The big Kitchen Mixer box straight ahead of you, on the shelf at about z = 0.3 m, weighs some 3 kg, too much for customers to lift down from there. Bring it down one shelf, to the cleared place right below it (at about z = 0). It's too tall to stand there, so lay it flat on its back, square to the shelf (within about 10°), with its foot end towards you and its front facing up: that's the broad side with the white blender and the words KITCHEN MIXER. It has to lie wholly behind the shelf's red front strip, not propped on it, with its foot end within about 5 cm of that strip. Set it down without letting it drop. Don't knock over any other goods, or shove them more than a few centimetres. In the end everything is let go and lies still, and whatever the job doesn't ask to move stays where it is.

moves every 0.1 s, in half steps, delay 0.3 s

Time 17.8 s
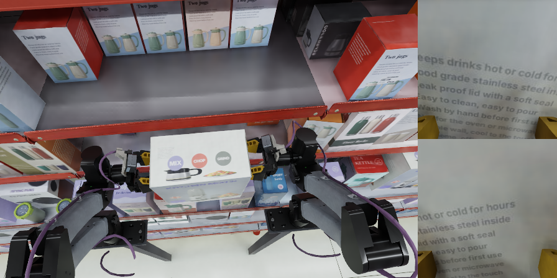C559 R521662331400501495495501600068 L459667324600502509509498400065

R480482516513484507500 L511482537516508497500
R480472516507484507500 L513472537508508497500
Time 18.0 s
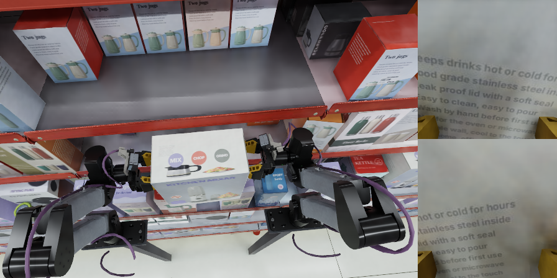C559 R521668334400501496496508600068 L458672327599503510510490401065

R478464518501484506500 L515464539505510494500
R476458518497482506500 L517458540499510494500
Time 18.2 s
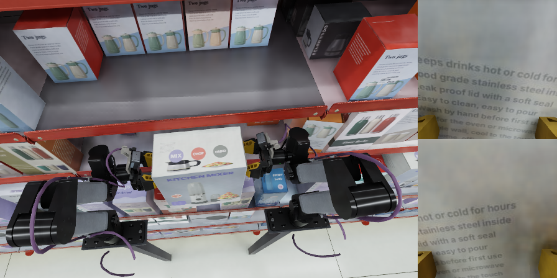C559 R520672337400502496496516599068 L458677329599503510511482402065

R477458514492482505500 L517456536494510495500
R475464508486482503500 L517456530488510495500
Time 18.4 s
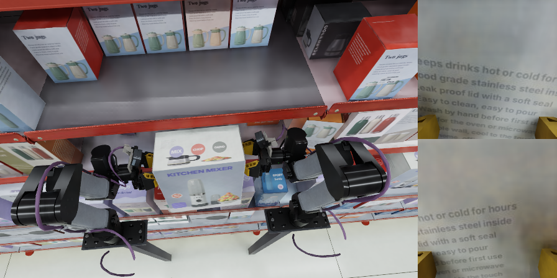C559 R520675339400502497497526596068 L458680331599503511511473404065

R476470504482482502500 L518460526484510495500
R473476506476478502500 L519468530482510494500
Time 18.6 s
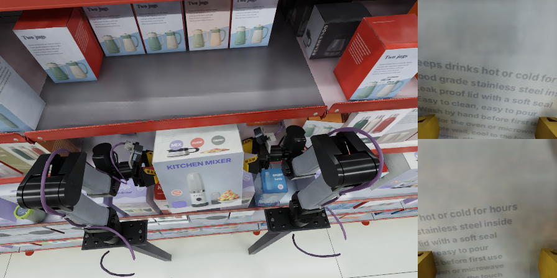C559 R520676343400502497498535594068 L457681334599503511511463408065

R471484508472476502500 L521476534478510496500
R469484513476476502500 L523476540482512496500
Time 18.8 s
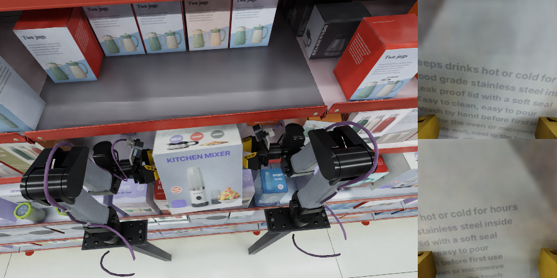C559 R520676345400502498499542591068 L457681336599503511511456411065

R467482513480476500500 L524474542488512497500
R465482515482474500500 L526476544490512499500
